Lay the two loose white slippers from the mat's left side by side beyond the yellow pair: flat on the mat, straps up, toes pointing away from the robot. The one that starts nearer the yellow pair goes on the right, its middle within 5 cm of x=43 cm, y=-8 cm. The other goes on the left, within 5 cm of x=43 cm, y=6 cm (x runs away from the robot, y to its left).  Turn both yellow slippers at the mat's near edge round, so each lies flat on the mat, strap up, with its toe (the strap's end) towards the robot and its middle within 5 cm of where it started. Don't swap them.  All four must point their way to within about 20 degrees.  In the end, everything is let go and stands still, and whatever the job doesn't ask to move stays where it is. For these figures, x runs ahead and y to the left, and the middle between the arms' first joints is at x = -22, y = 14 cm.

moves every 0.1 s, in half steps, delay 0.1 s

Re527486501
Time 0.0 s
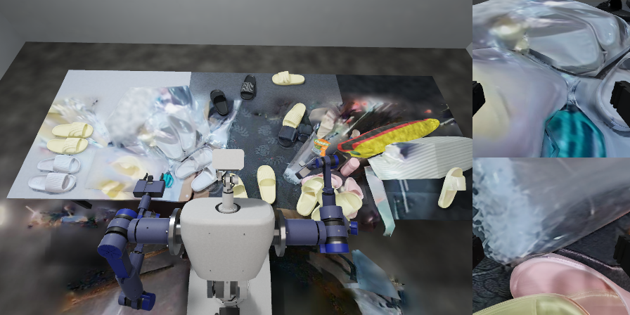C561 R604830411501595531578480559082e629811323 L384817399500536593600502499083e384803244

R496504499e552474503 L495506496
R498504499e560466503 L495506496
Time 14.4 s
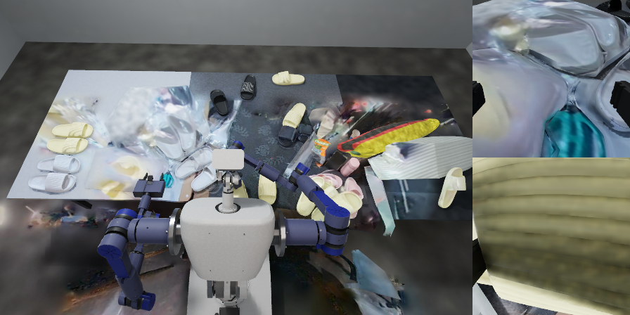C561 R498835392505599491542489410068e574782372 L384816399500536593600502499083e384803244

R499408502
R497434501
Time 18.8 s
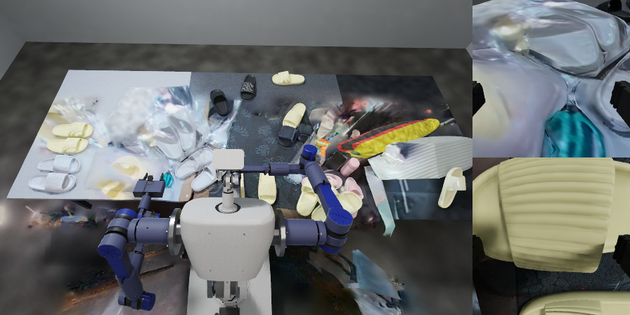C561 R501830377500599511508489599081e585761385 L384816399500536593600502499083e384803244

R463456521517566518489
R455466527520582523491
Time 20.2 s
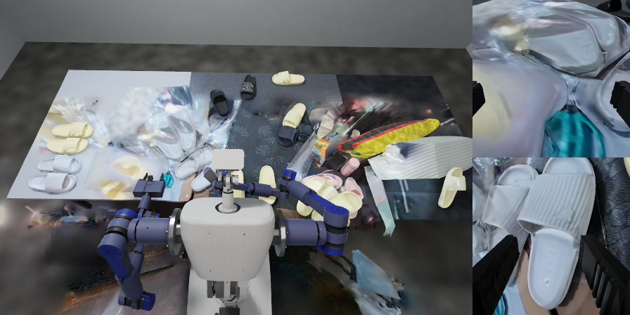C561 R468819398484575564563558448038e562789362 L384816399500536593600502499083e384803244

R469508517506544544500e475540441
R478506509504524527500e485528457
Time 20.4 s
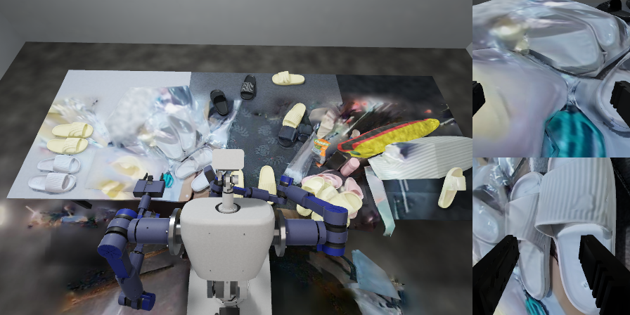C561 R464820401483570570537570439038e559793356 L384816399500536593600502499083e384803244

R492504506500512513500
R499502502
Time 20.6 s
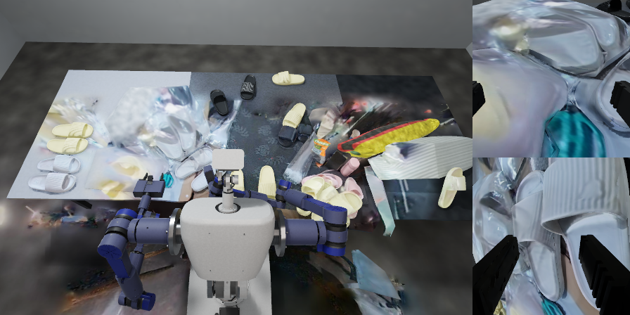C561 R462821402483568572526573437038e558796352 L384816399500536593600502499083e384803244

hold
hold
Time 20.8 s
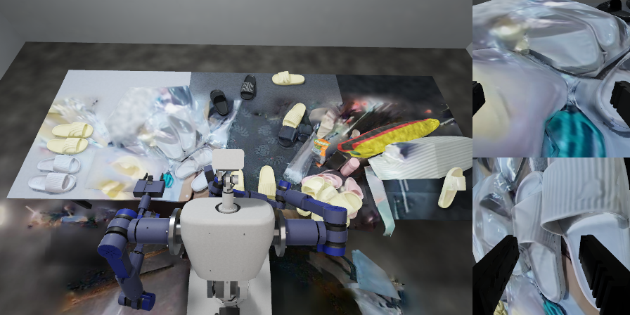C561 R462821402484568572525573437038e558796351 L384816399500536593600502499083e384803244

R487508506
R476516515
R456528530
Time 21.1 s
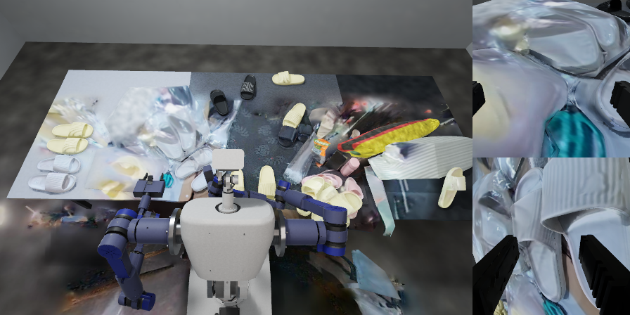C561 R460822403483568571526573437038e556796351 L384816399500536593600502499083e384803244

R441538539
R451540539
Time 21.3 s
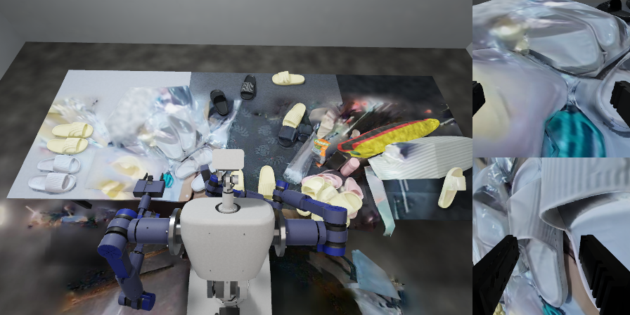C561 R455826406483568571526573436038e553794350 L384816399500536593600502499083e384803244

R469540536e471494486
R489540534e489502488
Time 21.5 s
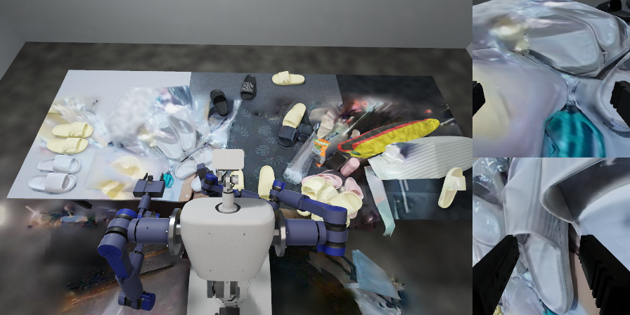C561 R450830411483568571525573437038e549792350 L384816399500536593600502499083e384803244

R504540531
R515528530
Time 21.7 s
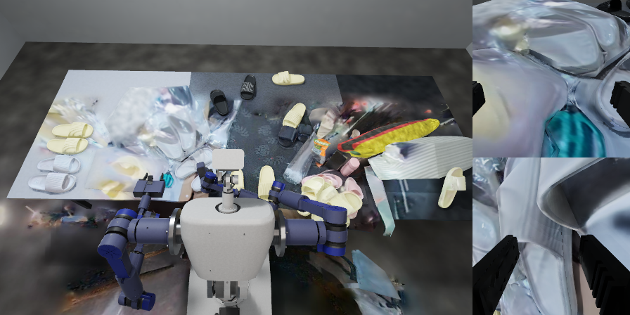C561 R450834414483568571525573437038e548793349 L384816399500536593600502499083e384803244

R520518528
R516510520
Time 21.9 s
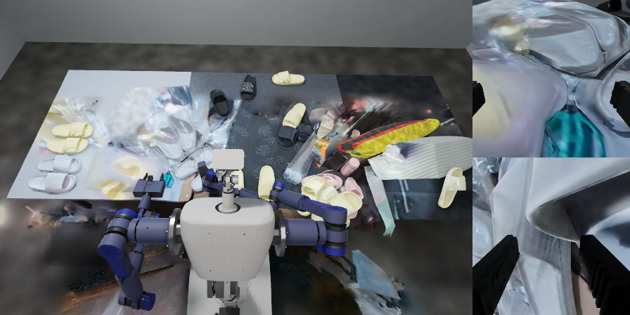C561 R451836417483568571525573436038e549793349 L384816399500536593600502499083e384803244

R514506515
R509504509500500500463
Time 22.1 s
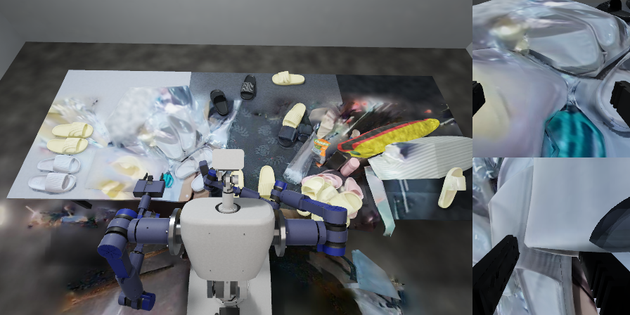C561 R453838419483568571525573436038e551793350 L384816399500536593600502499083e384803244

R508504507500500500463
R503502503500500500477
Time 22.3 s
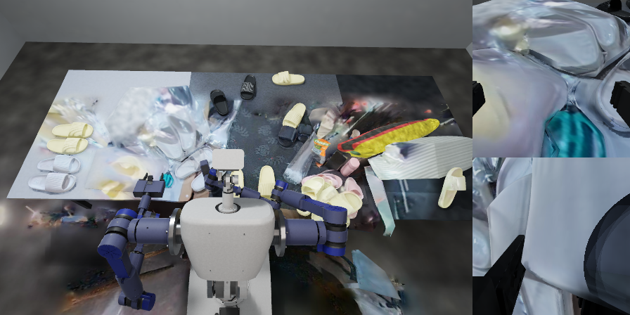C561 R454838420483568571526573437018e552793350 L384816399500536593600502499083e384803244

R502502501500500500490e498504493
R500500500500500500491
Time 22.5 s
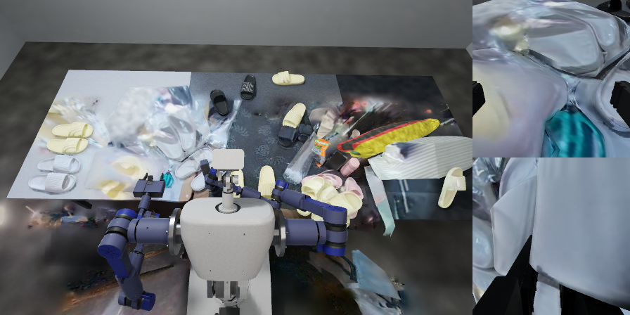C561 R454837420483568572526573437010e552793351 L384816399500536593600502499083e384803244

R500500500500500500492
R499476502500502500492
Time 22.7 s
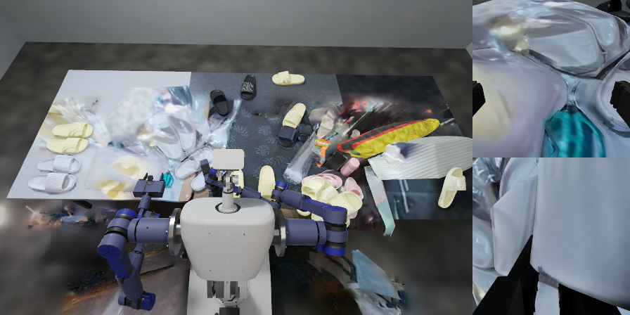C561 R454837420483568572526573437009e552794350 L384816399500536593600502499083e384803244

R499454502
R500418500
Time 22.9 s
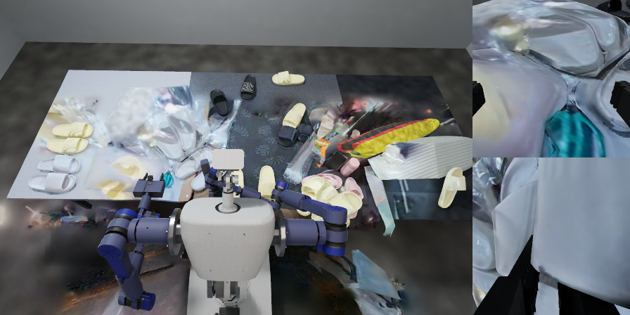C561 R455836421484568571526573436008e551793350 L384816399500536593600502499083e384803244

R497390501
R497406503
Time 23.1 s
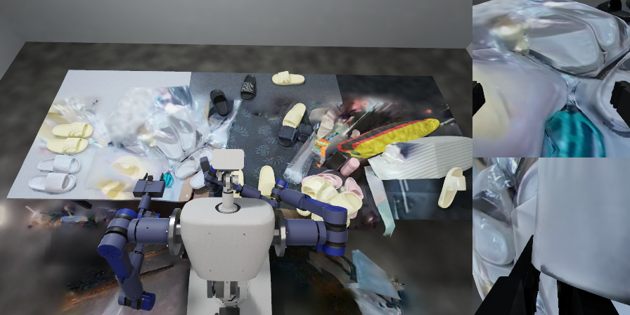C561 R455826421484568571526573436008e551791352 L384816399500536593600502499083e384803244

R499432502
R500468500
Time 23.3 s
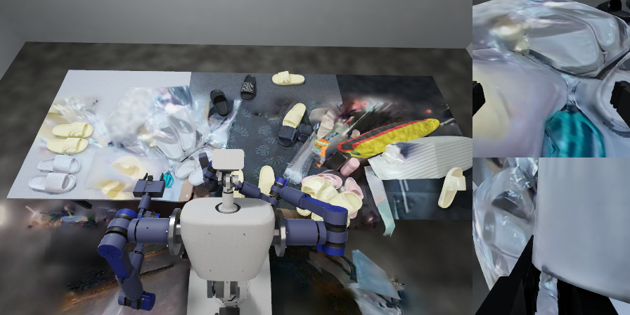C561 R454817421484568571525573436008e549789354 L384816399500536593600502499083e384803244

R498490499
R500500500
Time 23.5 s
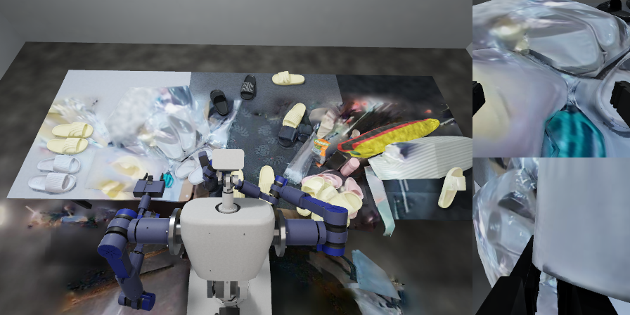C561 R454814421484568571525573436008e549788355 L384816399500536593600502499083e384803244

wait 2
R516500509499494502494
R532500519499490502494
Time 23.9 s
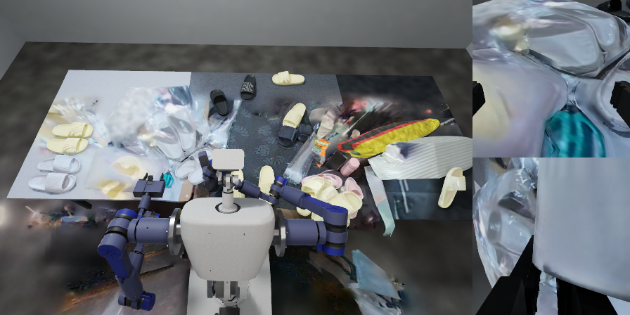C561 R454814421482568571526573436008e550788355 L384816399500536593600502499083e384803244

R566502537500484500494
R585500549500476500494
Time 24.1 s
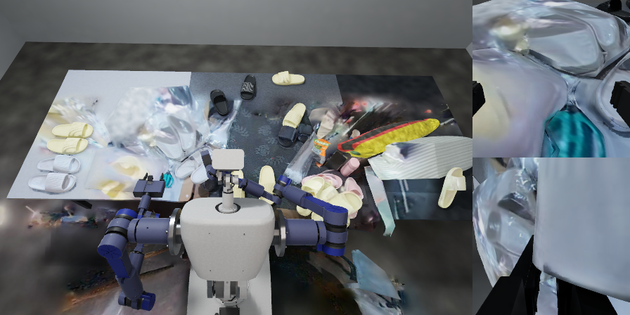C561 R459814423479568570529573438008e556790357 L384816399500536593600502499083e384803244

R604502560500474500494
R608500561500472500494
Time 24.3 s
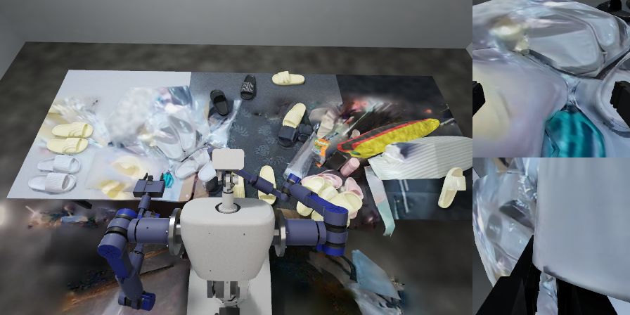C561 R468814428472568567535573441008e569792361 L384816399500536593600502499083e384803244

R611500565500472500494
R612500563500472500494
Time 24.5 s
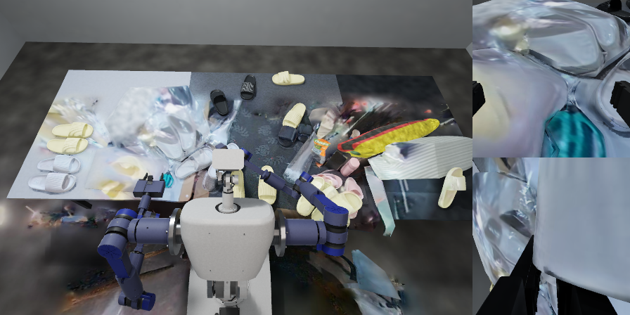C561 R479814435464569563541572445008e584792365 L384816399500536593600502499083e384803244

R613500561500472500494e630482510
R612500563500472500494e621476503
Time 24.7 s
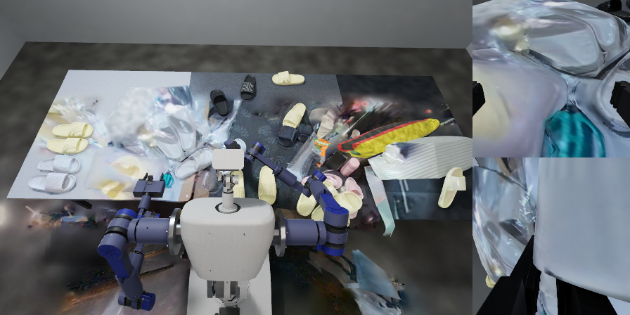C561 R490814441457569559548572450008e598790367 L384816399500536593600502499083e384803244

R609504559499474502494
R609506558499474502494
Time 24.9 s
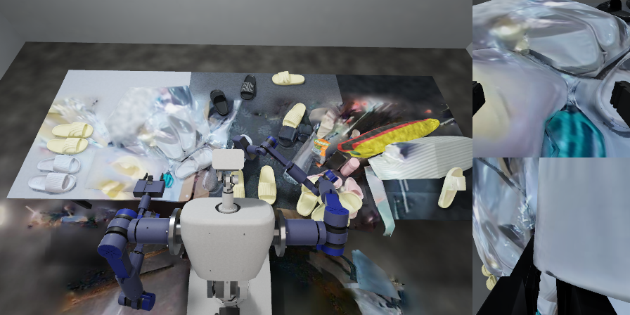C561 R501814447451568554553573456007e610788367 L384816399500536593600502499083e384803244

R609516558500474500494
R609524558500474500494
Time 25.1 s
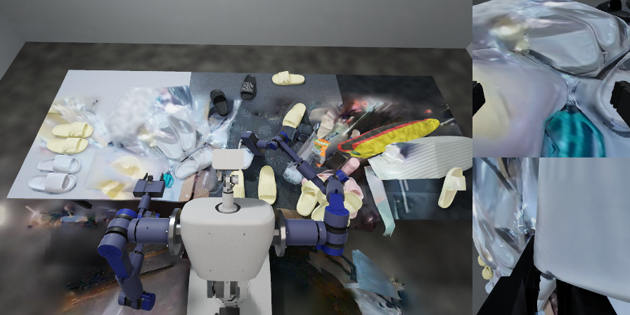C561 R513815453445568548558573463007e621784367 L384816399500536593600502499083e384803244

R606536554497476501494
R603544551497476501494
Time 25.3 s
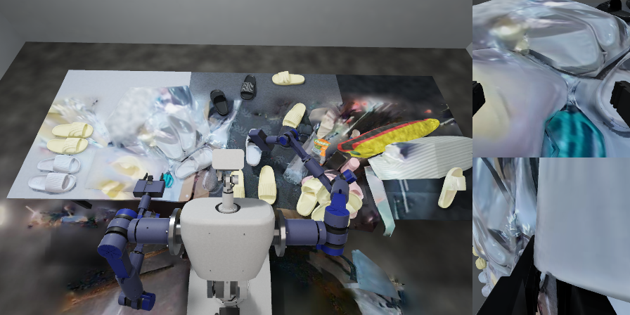C561 R524818458440569542562572469007e627781366 L384816399500536593600502499083e384803244

R582556540497482501494
R563564532497488503494
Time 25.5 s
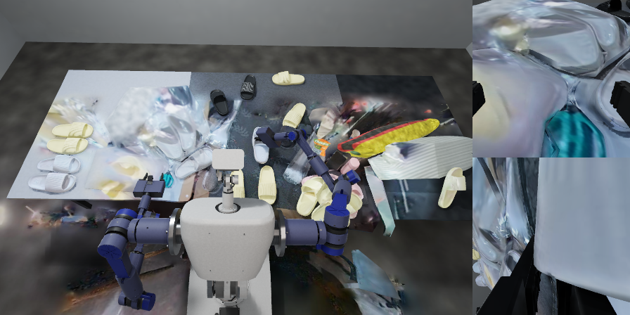C561 R534823464437568537564573475007e629780366 L384816399500536593600502499083e384803244

R534560518499492502494
R511554506
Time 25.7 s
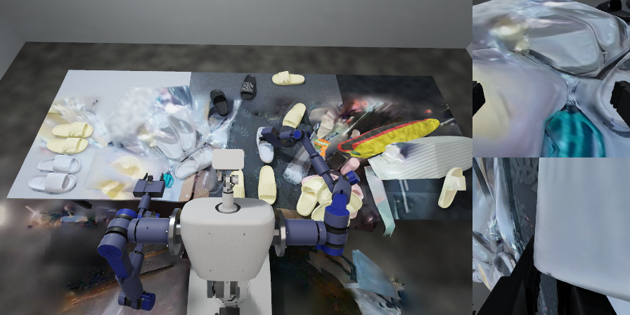C561 R541830467435568534565573477007e628781365 L384816399500536593600502499083e384803244

R498534499
R500518500
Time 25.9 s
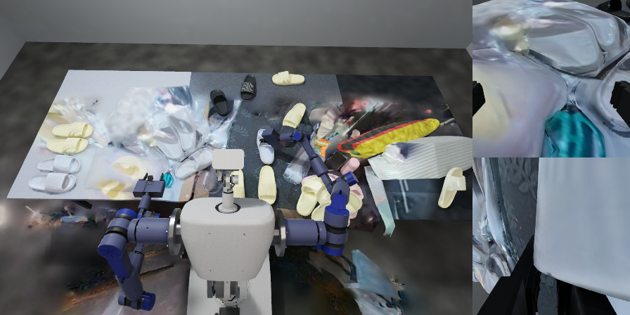C561 R541835467435568533565573478007e627783365 L384816399500536593600502499083e384803244

R500508500500500500530
R500506500500500500530
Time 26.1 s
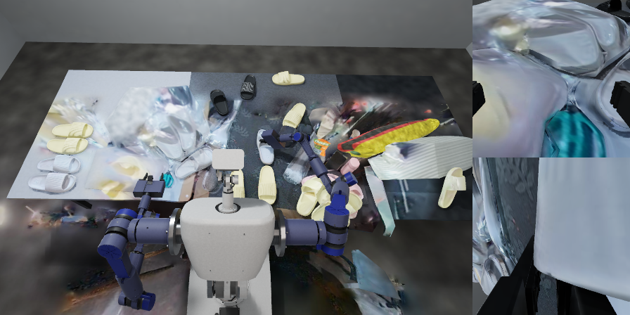C561 R541836467435568533565573478011e626783365 L384816399500536593600502499083e384803244

R498504499500500500521
R500502500500500500505
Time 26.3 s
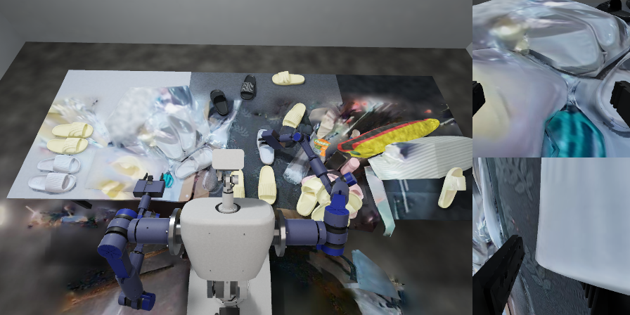C561 R541836467435568533565573478033e626783365 L384816399500536593600502499083e384803244

hold
hold
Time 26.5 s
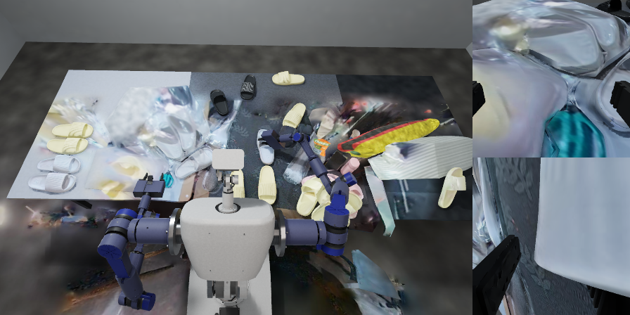C561 R541837467435568533565573478036e626784365 L384816399500536593600502499083e383803244

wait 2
R501498492496500501500 L520502511487510500492
R499496483494500500500 L539502522473520497492
R504488468488498498500 L571496545455542496478
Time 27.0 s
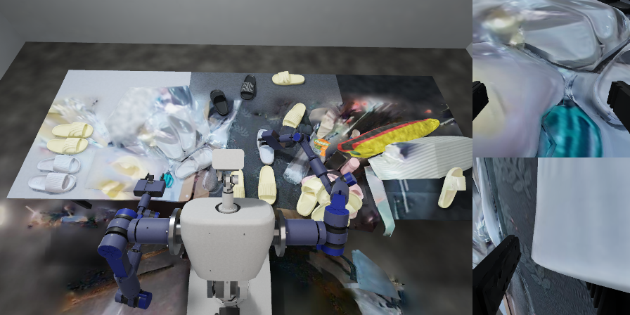C561 R541837466434568532564573476036e626783365 L386818400505543590600501494077e375805250

R509482454482498498500 L596498559439558492482
R520460454482498492500 L594494565447562489475
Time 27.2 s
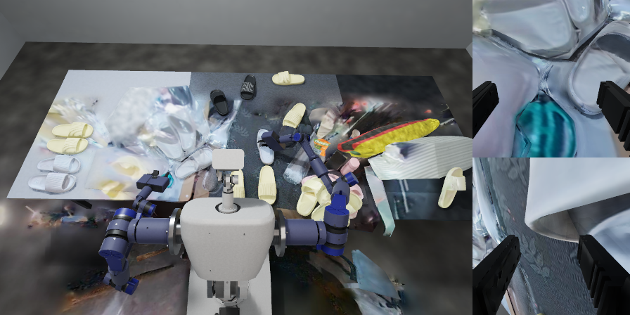C561 R541836462435571528565571472036e628782364 L396819404522560577597494477061e357808270

R515468475490500492500 L560486547468544489483
R520458479489498490500 L564486549465548484493
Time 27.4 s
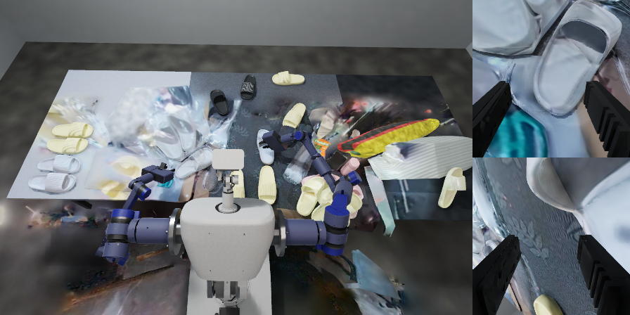C561 R543831458436574523567568469036e631780365 L405819410539570559590485459044e343807297

R513472481490498492500 L552494534473536487500
R536452487491496484500 L559488545478540478500
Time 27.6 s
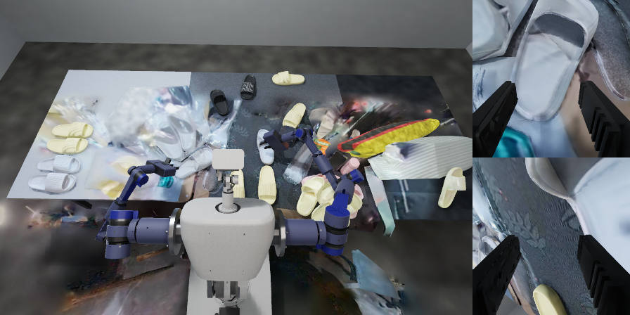C561 R544828455439577519569564466036e632777366 L412819414552574542581474447040e340805313

R562430479482492471500 L589510551465560465500
R578420488484490461500 L577504549473546466500
